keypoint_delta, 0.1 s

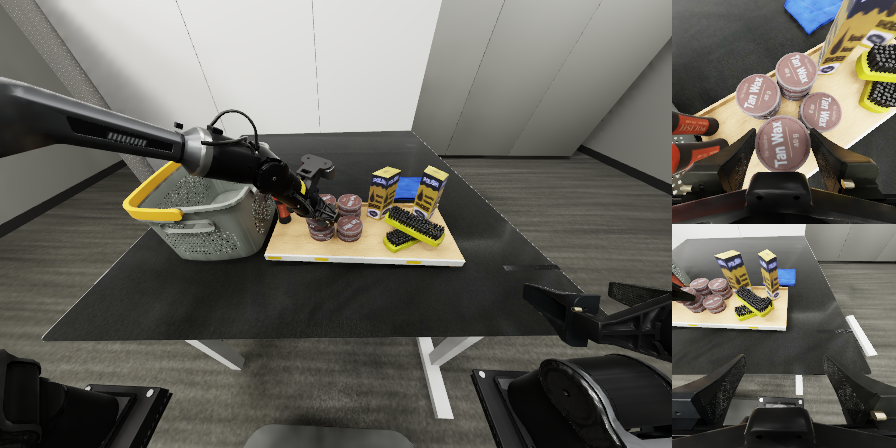R 308 237 124, -1 63 78, 100 -1 2, 106. L -43 329 389, 32 82 47, 82 1 -58, 71. Camera 439, -1 68 73, 100 1 0

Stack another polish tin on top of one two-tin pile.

R500500500 L501508504472496526539498479
